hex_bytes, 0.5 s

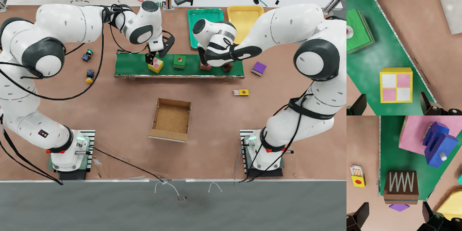R 316 961 662, 56 83 8, -18 2 98, 87. L -86 963 672, 0 100 -1, -50 -1 -87, 86. Camera 1124, 1 95 33, 100 -1 0

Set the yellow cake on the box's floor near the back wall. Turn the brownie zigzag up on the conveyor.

8048027FC7FA7FE8090607F380B7FB800800800077
